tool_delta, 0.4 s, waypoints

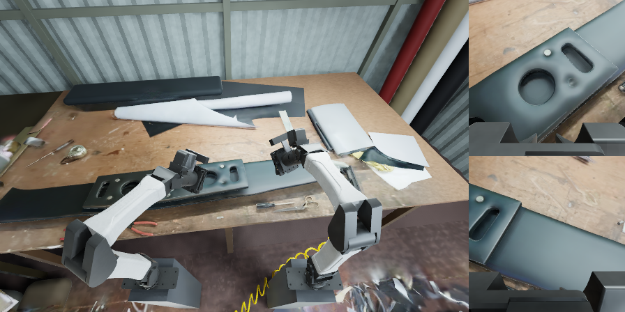R 201 704 489, -28 83 48, 87 0 50, 38. L -155 716 416, 29 80 53, 88 -1 -47, 27. Camera 872, 0 77 63, 100 0 0

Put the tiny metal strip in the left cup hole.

R500499500500500499502 L474590512466488591500
